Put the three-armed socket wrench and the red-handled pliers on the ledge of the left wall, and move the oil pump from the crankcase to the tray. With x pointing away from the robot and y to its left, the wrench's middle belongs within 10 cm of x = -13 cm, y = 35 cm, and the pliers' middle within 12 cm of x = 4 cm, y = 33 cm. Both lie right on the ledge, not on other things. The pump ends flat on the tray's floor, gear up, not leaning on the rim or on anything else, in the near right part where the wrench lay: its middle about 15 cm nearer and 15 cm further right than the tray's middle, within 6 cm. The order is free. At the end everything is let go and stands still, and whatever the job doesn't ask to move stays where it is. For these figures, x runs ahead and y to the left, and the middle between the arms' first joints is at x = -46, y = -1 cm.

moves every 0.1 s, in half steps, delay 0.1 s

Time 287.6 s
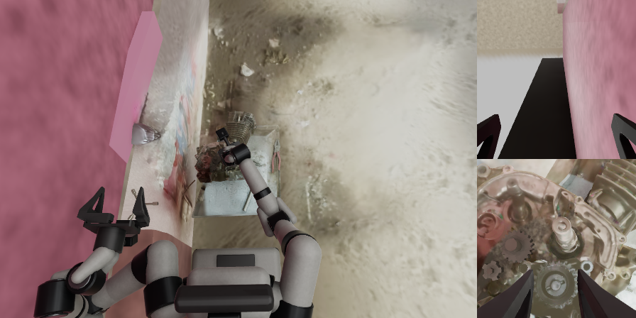C566 R482771381474587543586501551035e532730292 L428650300499510599400498499089e393713234

R526474480
R541476464
R571498442
R589520425
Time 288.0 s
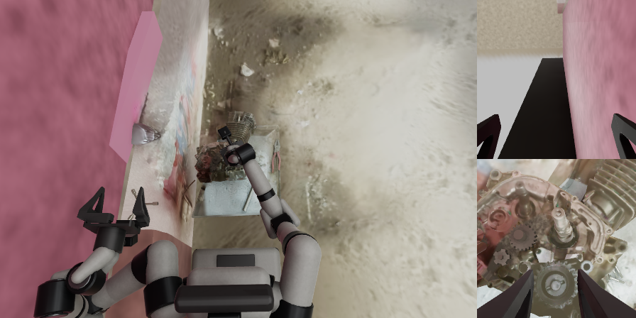C566 R486763376472585545586501552035e536732289 L428650300499510599400498499089e393713234

R603536415
R605540412
R598558417
R592580422
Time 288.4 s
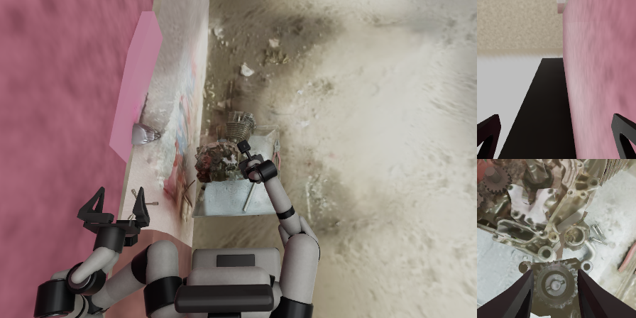C566 R503765363473585545586500550035e550740277 L428650300499510599400498499089e393713234

R578606437
R565620450
R553624462
R546620470
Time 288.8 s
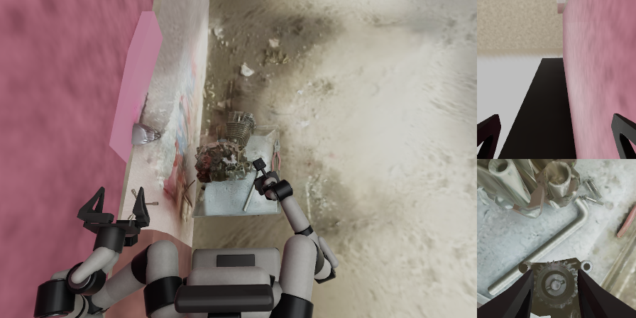C566 R520785351473585544586501551035e565741259 L428650300499510599400498499089e393713234

R539608477e522494472
R530596478
R518580484
R507568491
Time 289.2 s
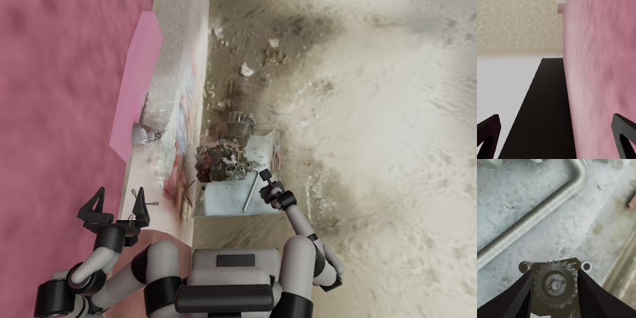C566 R527805348474586544587501550035e569741254 L428650300499510599400498499089e393713234

R501552493
R497538495
R495526496
R495520496
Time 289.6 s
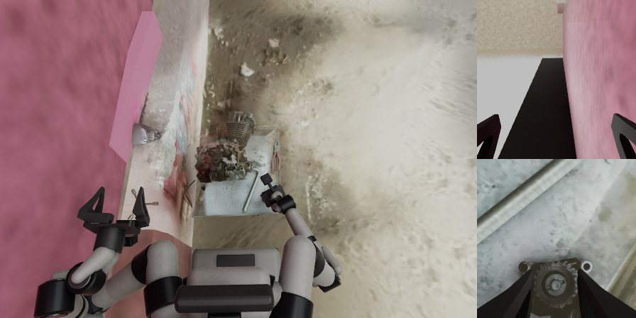C566 R529814347475587543587500550035e568742254 L428650300499510599400498499089e393713234

R497514495
R498512493
R499512492
R499512492
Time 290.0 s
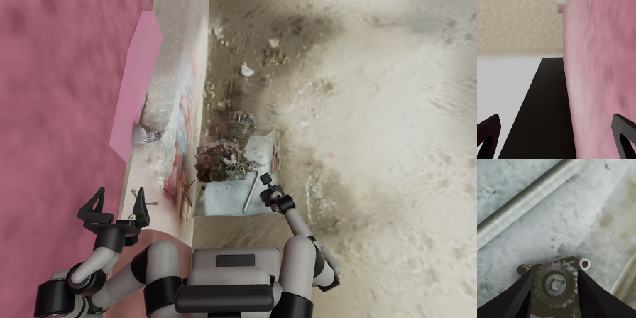C566 R528814348474586544587500550035e567742254 L428650300499510599400498499089e393713234

R499510492
R499510492
R499510492
R499508494
R501508493
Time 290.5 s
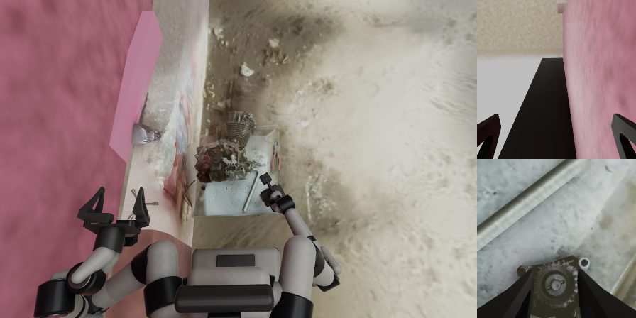C566 R528814348474586545586500550035e567742254 L428650300499510599400498499089e393713234

R501506493
R501506493
R501506493
R499506494498498499518
R499506494500498500518
R499504494499500502516
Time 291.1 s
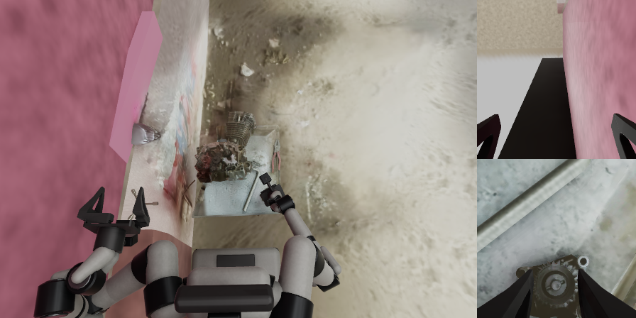C566 R528815348474586544586500551042e567742254 L428650300499510599400498499089e393713234

R500494503
R501494506
R502496507
R502496504
R502482504
R502472501
